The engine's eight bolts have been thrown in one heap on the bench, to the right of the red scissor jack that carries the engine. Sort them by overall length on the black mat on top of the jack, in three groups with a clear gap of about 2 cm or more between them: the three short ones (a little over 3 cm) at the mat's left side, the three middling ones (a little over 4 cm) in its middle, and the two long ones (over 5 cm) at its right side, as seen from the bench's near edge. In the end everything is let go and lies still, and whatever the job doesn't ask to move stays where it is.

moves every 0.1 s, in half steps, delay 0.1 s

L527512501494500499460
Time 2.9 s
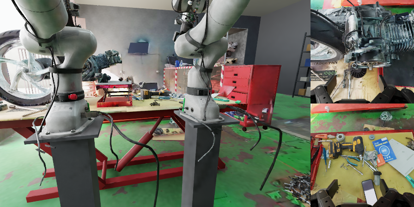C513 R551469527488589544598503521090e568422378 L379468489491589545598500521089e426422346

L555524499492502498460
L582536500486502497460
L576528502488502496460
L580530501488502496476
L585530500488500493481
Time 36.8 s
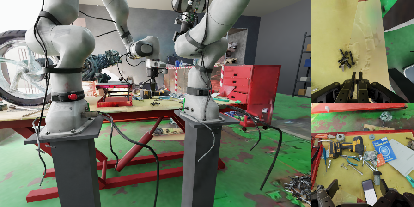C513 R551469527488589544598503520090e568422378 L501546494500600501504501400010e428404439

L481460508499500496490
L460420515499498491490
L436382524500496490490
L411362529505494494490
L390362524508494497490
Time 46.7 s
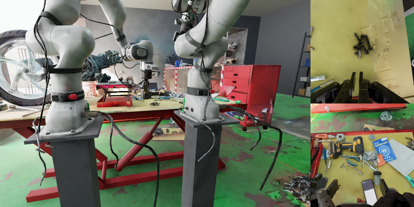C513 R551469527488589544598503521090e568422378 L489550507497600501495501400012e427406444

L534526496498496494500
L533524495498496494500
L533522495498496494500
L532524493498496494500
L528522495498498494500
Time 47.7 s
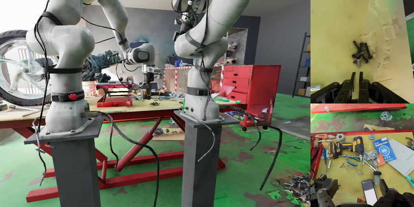C513 R551469527488589544598503521090e568422378 L494554507500600500497500400012e428409449

L496492498
L495494496
L495494496
L495494496
L495494496
L495494496
L495494496
L497510495
L496524493499502503500
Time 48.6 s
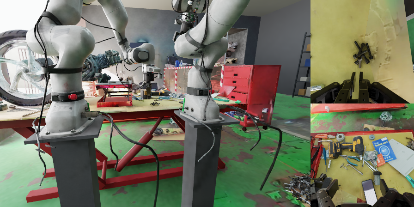C513 R551469527488589544598503521090e568422378 L494553508500600500497500400012e429409449

L497536492498504501500
L501538494
L505540497
L507542500
L509544499
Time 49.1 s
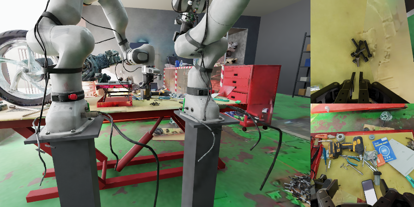C513 R551469527488589544598503521090e568422378 L493556507499600501494501400012e429410449

L510540500
L510540500
L510538500
L511534502
L511532502
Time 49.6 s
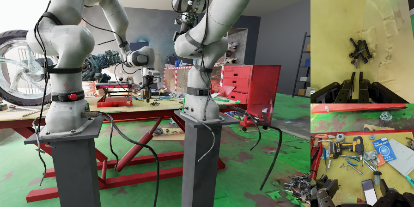C513 R551469527488589544598503521090e568422378 L493559506499600501494501400012e430411451

L512528504
L511526505
L511524505
L511522505
L511522505
L512522504
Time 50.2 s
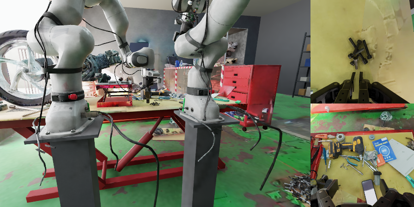C513 R551469527488589544598503521090e568422378 L493560506499600501494501400012e430412452

L511520505
L511516505
L506508505
L503502505
L501496502
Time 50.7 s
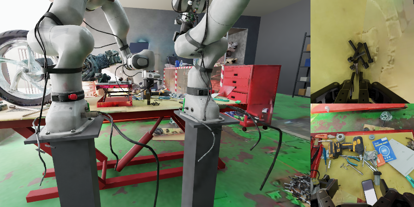C513 R551469527488589544598503521090e568422378 L494563506500600499495499400012e431414455

L498494501
L497494499
L496494498
L496494498
L496494498
L496494498
L496494498
L496494498
L498494497
L501494497
L502496496
L504496495
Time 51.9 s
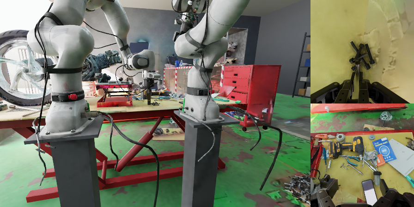C513 R551469527488589544598503521090e568422378 L495563507500600500495500400012e431414455

L502498496
hold
hold
hold
hold
L499500498501498502488
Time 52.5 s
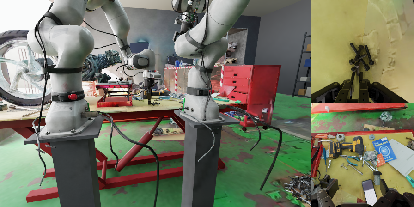C513 R551469527488589544598503521090e568422378 L495563507500600500494500400012e431414455

L499500498501498502488
L499500498501500502488
L497500499500500500495
L497500499500500500495
L497500499500500500495
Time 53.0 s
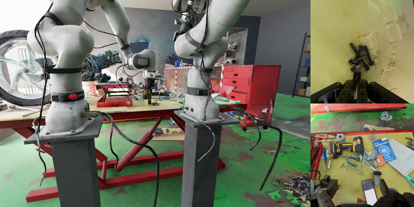C513 R551469527488589544598503521090e568422378 L495563507500600500495500400005e431413454

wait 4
L499484498
L499470498
L491440497500490500495
L486416493499480498495
L475412488499472498495
L464418483498468497495
L465440480496472498495
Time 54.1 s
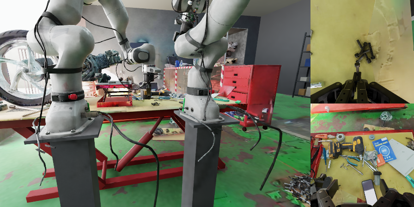C513 R551469527488589544598503521090e568422378 L493552508499600502503502400005e429409448

L472460480496478498495
L486480483495484496495
L499494484495490496495
L505500487494494495495
L509502489494494495495
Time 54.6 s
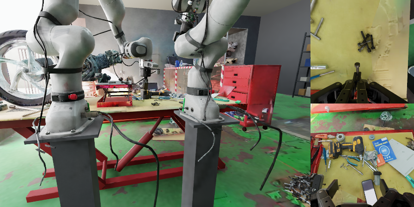C513 R551469527488589544598503521090e568422378 L488545507497600503513503401005e427404440

L510502490494496495495
L510500490496496493495
L507502493497498495495
L505502497
hold
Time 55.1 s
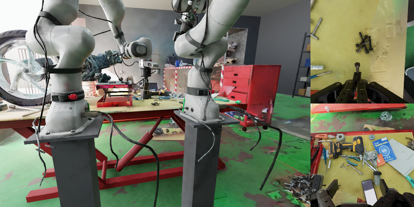C513 R551469527488589544598503521090e568422378 L489546506499600501516501401005e427404440

hold
hold
hold
hold
hold
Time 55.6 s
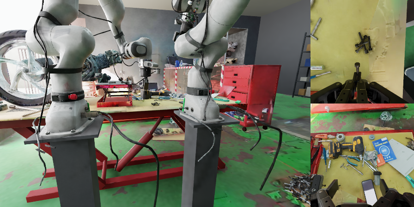C513 R551469527488589544598503521090e568422378 L489546505499600500515500401005e426404440

hold
hold
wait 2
L485460496498500504495
L472418490497500507495
L455378484498500511495
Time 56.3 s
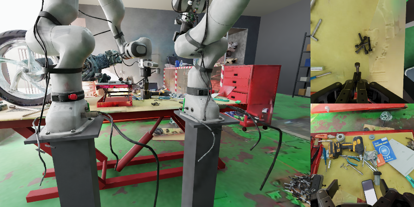C513 R551469527488589544598503521090e568422378 L489545505500600500515500401005e426403438

L446346484501500516495
L428340479504500517495
L416348472504500517495
L402388470503500515495
L392428469502498513495
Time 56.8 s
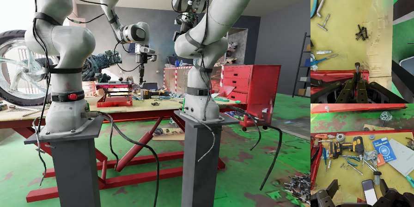C513 R551469527488589544598503521090e568422378 L480522503494600498514499401005e424397419

L390458470501498512495
L389480471498498511495
L390488470498498511495
L393488471500498510495
L393488471500498510495
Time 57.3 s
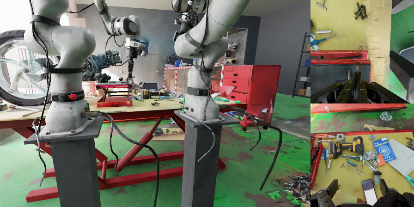C513 R551469527488589544598503521090e568422378 L461516499488599498514500401005e422396404

L390484470501500512495
L390484470501500512495
L389482471502500513495
L387482473502500513495
L384482475503500515495
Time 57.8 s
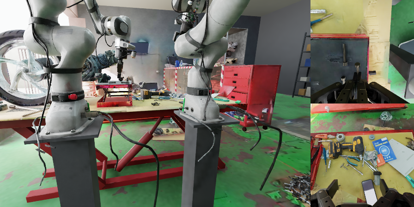C513 R551469527488589544598503521090e568422378 L444517495485599496515498401005e420396396

L382484476501502516495
L379484475502502518495
L385486477502502518495
L410484481503502515495
L422492485503502515495
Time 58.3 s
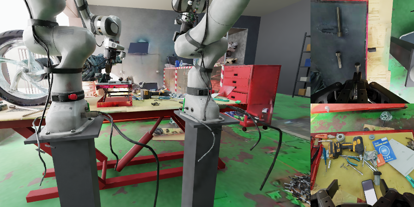C513 R551469527488589544598503521090e568422378 L427517491481598495516498401005e420397389

L432498488503502515495
L436502491502504513495
L442504496503504512495
L451506499504504509495
L460506501504502509495
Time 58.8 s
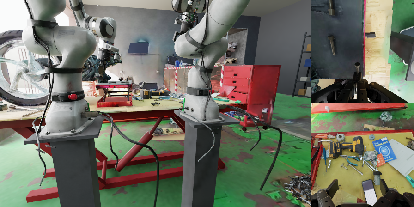C513 R551469527488589544598503521090e568422378 L418520488478597494516498401005e420398387

L466506504504502509495
L469504504504504509495
L473504506504504509495
L476506507504504509495
L478506507503502508495
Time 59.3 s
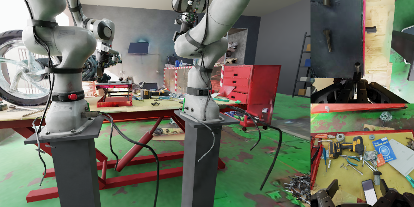C513 R551469527488589544598503521090e568422378 L416522487478597495516499401005e420398387

L481504508503502508495
L482500510503502508495
L482498510501502509495
L482496510501502509495
L482496510501502509495
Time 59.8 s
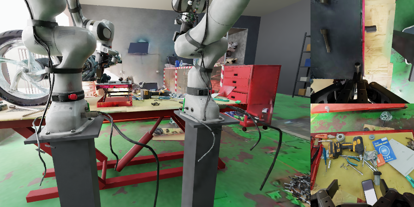C513 R551469527488589544598503521090e568422378 L415524487478597496515499401005e420398387

L483496511501502509495
L487496509502500506495
L491498508
L497500507
L501500504
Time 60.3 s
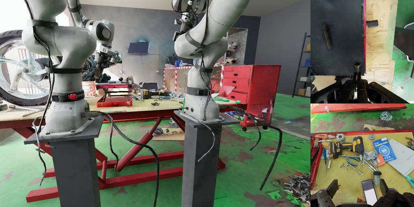C513 R551469527488589544598503521090e568422378 L413523487474597497514500401005e420397387

L505500504
L505500504
L505500504
L504500502
hold
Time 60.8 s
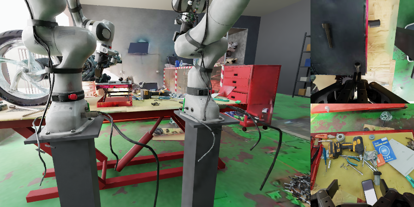C513 R551469527488589544598503521090e568422378 L413523488474597497515501401005e420397388

hold
hold
L502498499500500500514
L502498499500500500508
L499498498500500500508
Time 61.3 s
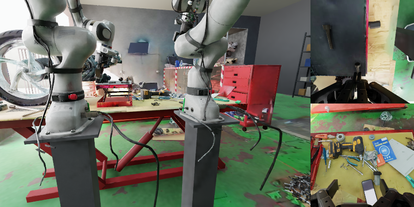C513 R551469527488589544598503521090e568422378 L413523488474597497515501401010e420397388

hold
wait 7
L504482499
L509464499
L535452505499510498500
L562446509501518497500
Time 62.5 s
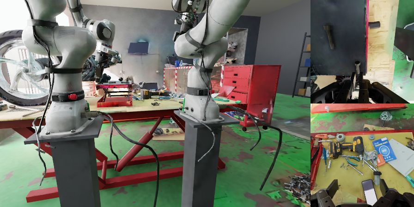C513 R551469527488589544598503521090e568422378 L414522489474596496515500401012e419397388

L574450510501524494500
L588464508502528492500
L597476507499532488500
L603486505498534487500
L582492503497526488500
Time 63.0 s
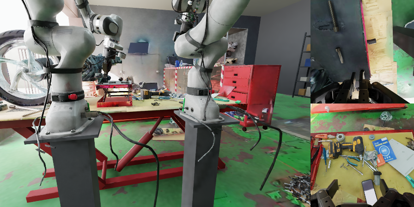C513 R551469527488589544598503521090e568422378 L426515492474597501500501400012e417397387

L587496507497526488500
L592502510495528486500
L607504515494532485500
L592508515494526487500
L596510517494526487500
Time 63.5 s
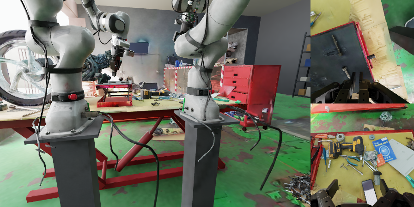C513 R551469527488589544598503521090e568422378 L440513493477597506483502402012e417397388

L602510518493528486500
L613510520492532484500
L595510515491526487500
L597512514491526487500
L601512516491528487500
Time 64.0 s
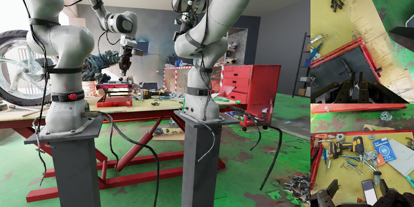C513 R551469527488589544598503521090e568422378 L455513496481598508467501406012e417396395

L612512519490532485500
L594512514491526487500
L597522514491526487500
L597534514491528487500
L603542517490532485500
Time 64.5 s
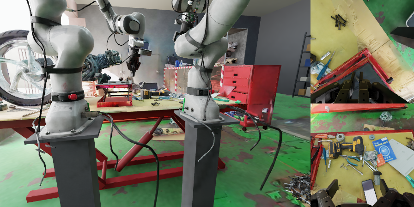C513 R551469527488589544598503521090e568422378 L469514499485599509452501412012e420395403

L586538512489526488500
L579550514490526490500
L576560516490530490500
L580570518492534488500
L564560517494528492500
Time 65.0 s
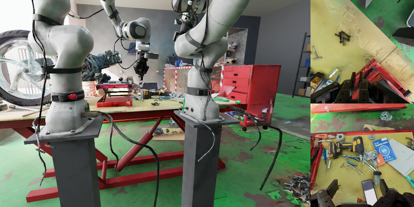C513 R551469527488589544598503521090e568422378 L482521501491599507439500421012e423396415

L563566518493528493500
L563570518493530493500
L568576519493534493500
L559562516496528493500
L562566516494528492500
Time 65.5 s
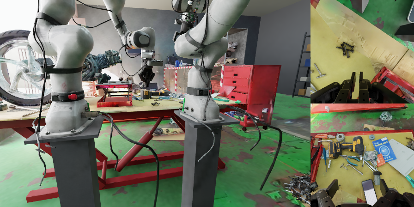C513 R551469527488589544598503521090e568422378 L491533502495600505426499432012e427400428

L560562517494528492500
L557558517494528492500
L553554515496526493500
L542538512496518493500
L537532511497516495500
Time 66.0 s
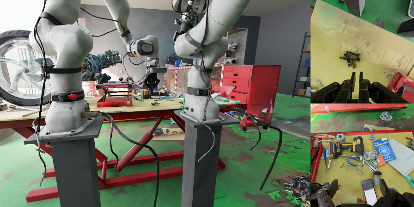C513 R551469527488589544598503521090e568422378 L499544504497600502418499443012e431405440

L532526512498514494500
L531522510498514494500
L528520510498514494500
L528520510498512494500
L523516509499510496500
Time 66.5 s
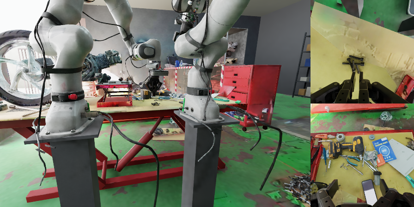C513 R551469527488589544598503521090e568422378 L502548505498600501414498449012e433408445

L523516509499510496500
L523516509499510496500
L523516509498510494500
L520512508498508494500
L517510508498506494500
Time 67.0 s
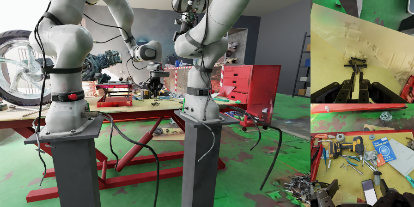C513 R551469527488589544598503521090e568422378 L504550505498600500413498452012e434410447

L516506509499506496500
L513504508499506496500
L513502508501506494500
L512502507499504496500
L511502505
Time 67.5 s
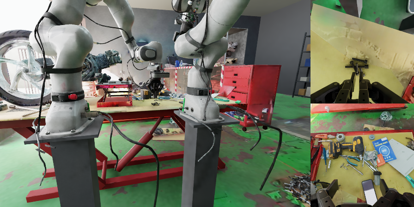C513 R551469527488589544598503521090e568422378 L505551505499600500412499453012e435410448

L507502503
L506502501
hold
hold
hold
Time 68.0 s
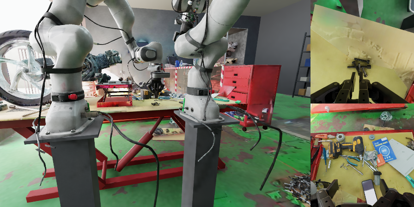C513 R551469527488589544598503521090e568422378 L506552506500600500411500454012e435411449

hold
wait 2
L501498497
L502498496
L501498497
L507506481500496500500
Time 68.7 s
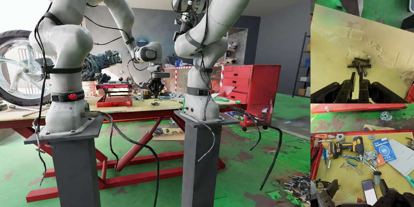C513 R551469527488589544598503521090e568422378 L506552506500600500411500454012e435411449

L511514471
L516518463500492500500
L513520462500490500500
L509524470500490500500
L503524479501492502500
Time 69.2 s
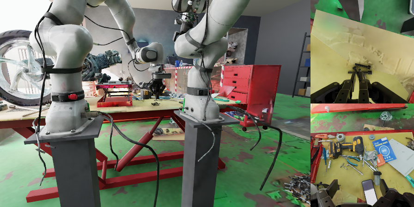C513 R551469527488589544598503521090e568422378 L508553503501600499412500453012e436411449

L498526487503492501500
L496524491503494501500
L496524493504494502500
L492524496504496502500
L493522497505496504500
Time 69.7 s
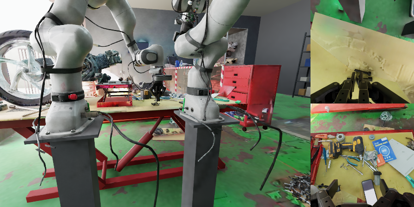C513 R551469527488589544598503521090e568422378 L509556501502600498412501452012e437413450

L493520497505496504500
L492514498505496504500
L493510500505496504500
L493508500505496504500
L494506502505496504500
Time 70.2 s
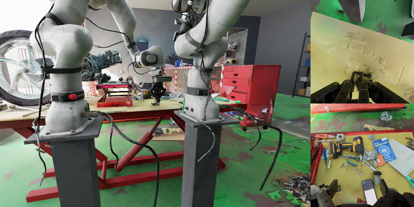C513 R551469527488589544598503521090e568422378 L509558500502600497413501451012e437414451

L494506502505496504500
L494506502505498504500
L494504499
L496504498
hold
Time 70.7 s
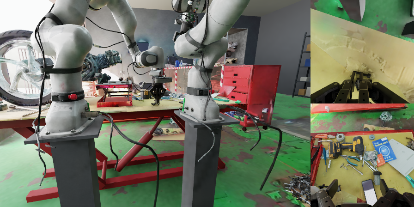C513 R551469527488589544598503521090e568422378 L509559500500600499413500450012e438414451

hold
hold
hold
L498498501500500500487
L500498500500500500487
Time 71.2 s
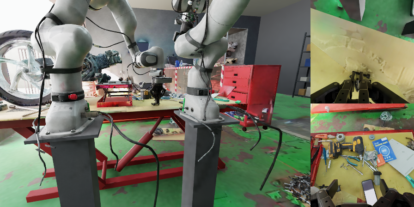C513 R551469527488589544598503521090e568422378 L509559500500600500413500450012e438414451

L500498500500500500488
L500498500500500500495
L500498500500500500495
L500498500500500500495
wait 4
L494496499
L491494497
L487494495
L483492492
L483476492
L483460492
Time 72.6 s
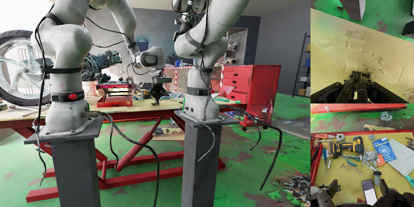C513 R551469527488589544598503521090e568422378 L508559500500600500413500450005e438413451

L482444495500488500495
L481434496500476500495
L473436499498462501495
L467440498497452502495
L467454498496452501495
